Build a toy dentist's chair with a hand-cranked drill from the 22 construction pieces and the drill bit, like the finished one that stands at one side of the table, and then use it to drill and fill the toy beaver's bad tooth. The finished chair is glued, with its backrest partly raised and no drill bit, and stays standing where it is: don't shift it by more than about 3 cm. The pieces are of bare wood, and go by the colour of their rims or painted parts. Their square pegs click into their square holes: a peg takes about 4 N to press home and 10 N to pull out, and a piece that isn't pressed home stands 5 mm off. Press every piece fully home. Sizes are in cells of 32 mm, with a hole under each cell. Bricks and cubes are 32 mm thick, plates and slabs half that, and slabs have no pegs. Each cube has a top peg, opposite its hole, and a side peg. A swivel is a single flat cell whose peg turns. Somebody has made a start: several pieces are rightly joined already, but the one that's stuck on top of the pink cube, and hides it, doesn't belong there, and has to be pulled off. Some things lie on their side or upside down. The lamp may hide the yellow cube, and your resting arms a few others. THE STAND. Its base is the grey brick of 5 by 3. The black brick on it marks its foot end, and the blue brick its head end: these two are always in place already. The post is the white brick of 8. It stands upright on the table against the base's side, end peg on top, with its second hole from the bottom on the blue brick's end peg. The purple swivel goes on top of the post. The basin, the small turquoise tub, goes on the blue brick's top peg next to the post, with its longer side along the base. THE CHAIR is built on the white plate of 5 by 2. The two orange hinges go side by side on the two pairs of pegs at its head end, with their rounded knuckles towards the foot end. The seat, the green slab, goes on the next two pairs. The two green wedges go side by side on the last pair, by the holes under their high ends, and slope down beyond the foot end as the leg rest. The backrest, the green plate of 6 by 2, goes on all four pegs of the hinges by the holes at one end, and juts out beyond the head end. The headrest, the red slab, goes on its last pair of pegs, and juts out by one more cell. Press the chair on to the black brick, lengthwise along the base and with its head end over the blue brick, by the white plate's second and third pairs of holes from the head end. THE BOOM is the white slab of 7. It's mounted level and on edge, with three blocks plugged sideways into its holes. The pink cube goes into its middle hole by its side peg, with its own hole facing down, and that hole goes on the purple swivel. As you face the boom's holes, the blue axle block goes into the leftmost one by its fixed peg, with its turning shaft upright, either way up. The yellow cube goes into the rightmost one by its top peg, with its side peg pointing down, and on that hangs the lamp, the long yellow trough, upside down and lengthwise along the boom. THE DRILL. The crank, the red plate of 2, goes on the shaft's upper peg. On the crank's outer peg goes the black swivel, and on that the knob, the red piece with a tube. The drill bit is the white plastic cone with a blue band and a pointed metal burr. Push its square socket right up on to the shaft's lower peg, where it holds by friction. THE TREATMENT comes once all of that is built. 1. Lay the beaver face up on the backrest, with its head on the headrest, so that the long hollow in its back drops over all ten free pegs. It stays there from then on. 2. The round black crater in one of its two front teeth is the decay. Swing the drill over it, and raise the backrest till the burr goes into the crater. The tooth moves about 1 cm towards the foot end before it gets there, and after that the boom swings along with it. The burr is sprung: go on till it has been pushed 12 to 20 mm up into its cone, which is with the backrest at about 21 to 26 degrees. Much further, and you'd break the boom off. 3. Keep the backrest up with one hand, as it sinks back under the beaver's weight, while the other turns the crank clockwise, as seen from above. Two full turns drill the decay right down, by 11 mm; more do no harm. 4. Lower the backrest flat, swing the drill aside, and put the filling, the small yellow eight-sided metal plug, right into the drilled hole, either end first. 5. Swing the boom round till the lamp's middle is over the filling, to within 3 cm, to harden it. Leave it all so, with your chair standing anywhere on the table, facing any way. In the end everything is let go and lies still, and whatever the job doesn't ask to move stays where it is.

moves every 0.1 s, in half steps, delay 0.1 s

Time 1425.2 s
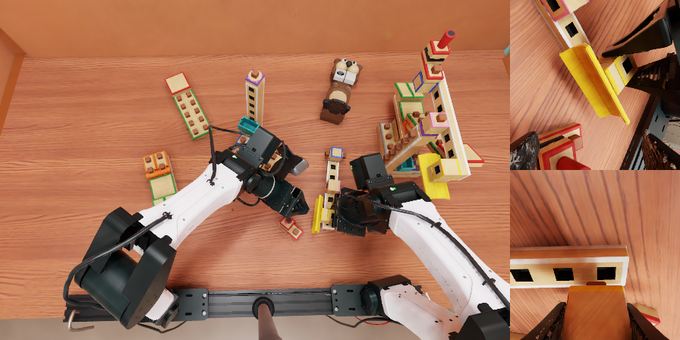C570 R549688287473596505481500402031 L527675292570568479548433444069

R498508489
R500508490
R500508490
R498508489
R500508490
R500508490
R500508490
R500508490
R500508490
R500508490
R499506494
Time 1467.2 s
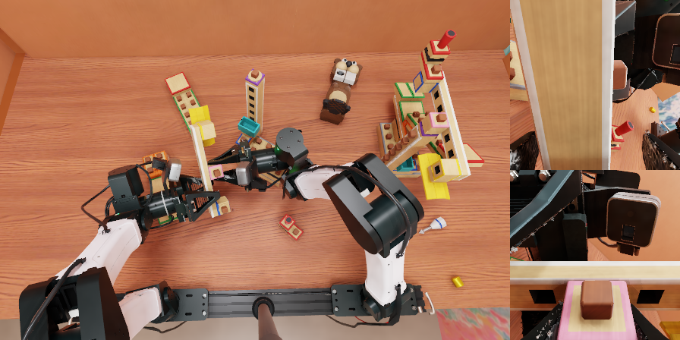C570 R474662311402500482487430571031 L478667301593516533534431436069

L499516496493498503500
L498514500497498504500
L498512502
L498512502
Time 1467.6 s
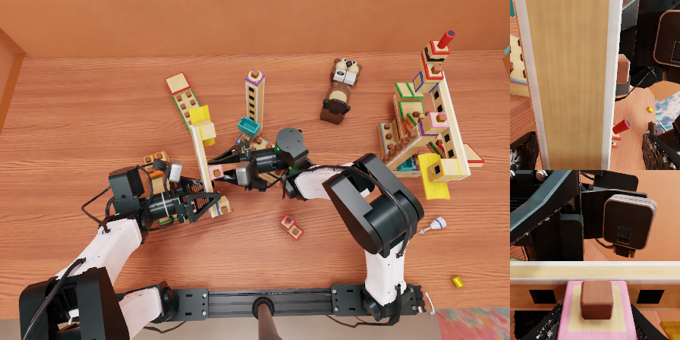C570 R474662311402500482487430571031 L478667300593516533534429439069

L498512502
L498512502
L498512502
L498512502
L498512502
L498512502
L498512502
L498512502
L498510502
L498506500
L498506500
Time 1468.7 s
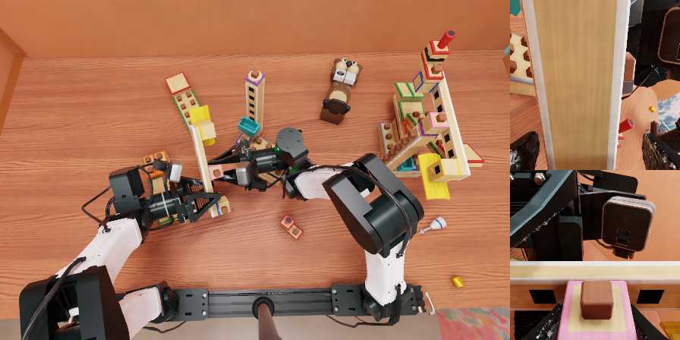C570 R474662311402500482487430571031 L478668300593517533535429438069

L498506500
L498504500
L498504500
hold
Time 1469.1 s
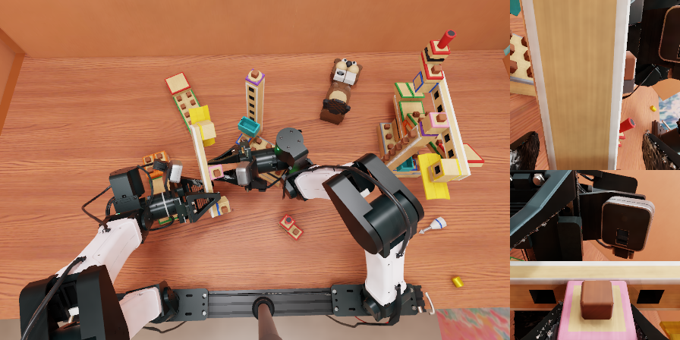C570 R474662311402500482487430571031 L478668300593517533535430438069

hold
hold
hold
hold
hold
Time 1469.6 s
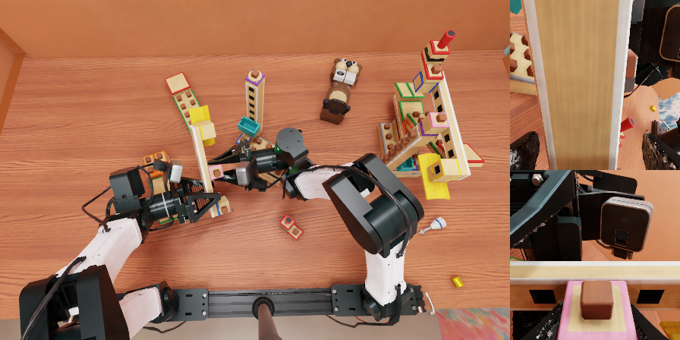C570 R474662311402500482487430571031 L478668300593517533535429439069

hold
L500500500500498502460
L500500500500498500460
L500500500498498500460
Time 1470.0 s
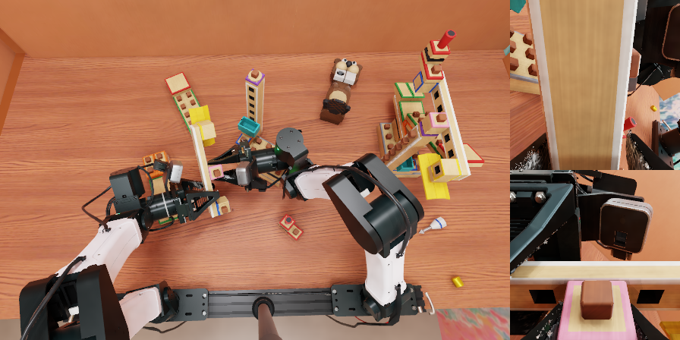C570 R474662311402500482487430571031 L478669300592518533536430439040

L501498496498500498469
L501498496498500498469
L501498496498500498469
L501498496
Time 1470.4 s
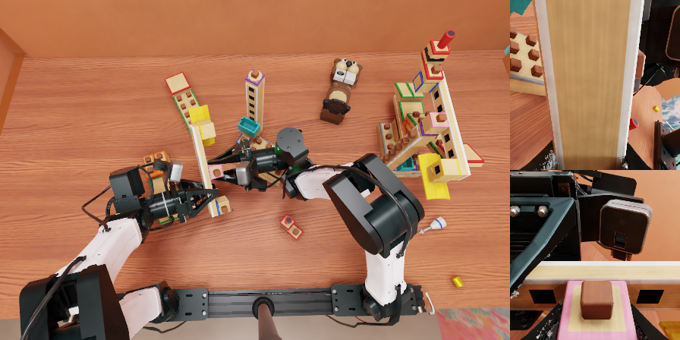C570 R474662311402500482487430570031 L477669301592519534537430439031

L501498496
L503498496
L503498494
L501498496
L501498496
L501498496
L501498496
L501498496
L501498496
L503498496
L503498496
L501498496
L501498496
L501498496
L501498496
L501498496
L503498496
L503498496
L501498496
L501498496
L501498496
L501498496
L501498496
L501498496
R498502500500500500528 L503498496
R500502500500500500528 L503498496
R498502500500500500523 L501498496
L501498494
R499502504 L503496494
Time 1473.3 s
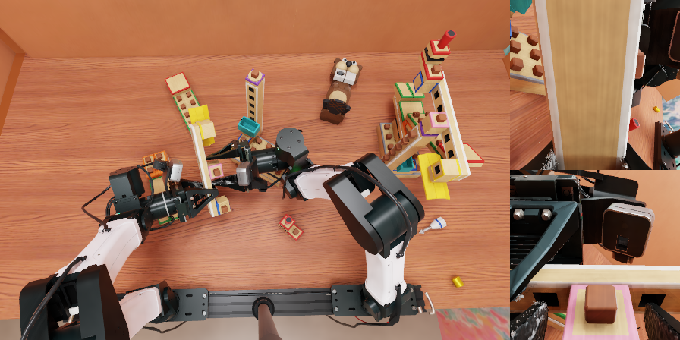C570 R474662310402500481486430570057 L477669301592519534537429440031

R499502504 L503496494
R499502504 L503496494
R497502506 L501496494
R497502506 L501496494
R497502506 L503496494
R499502506 L503496494
R499502506 L503496494
R499502506 L503496494
R499502506 L503496494
R499502506 L501496494
R497502504 L501496494
L503496493
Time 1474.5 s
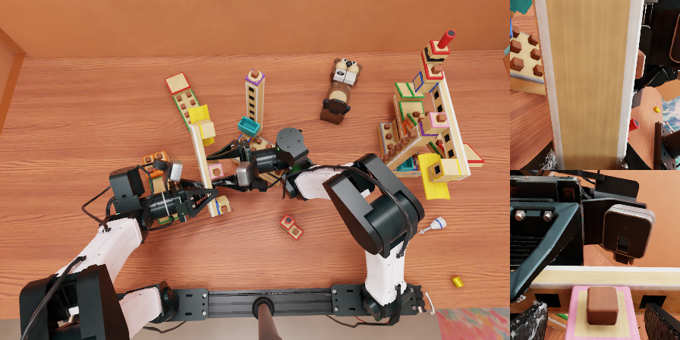C570 R474662310402500481486430570057 L477669301592519534537429440031

R499502504 L503496494
L503496494
L503496494
L503496494
L501496494
L501496494
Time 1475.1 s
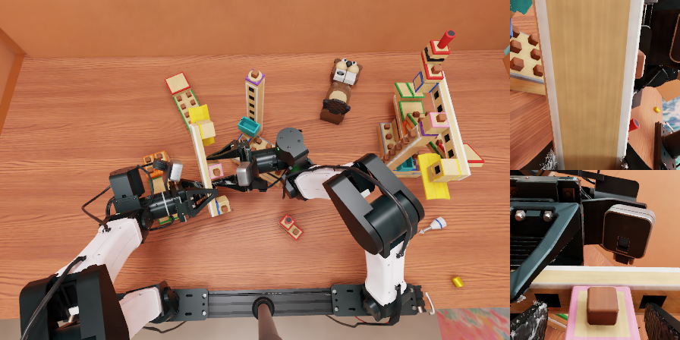C570 R474662310402500481486430570057 L477669301592519534537429440031

L503496493
L503496494
L503496494
L503496494
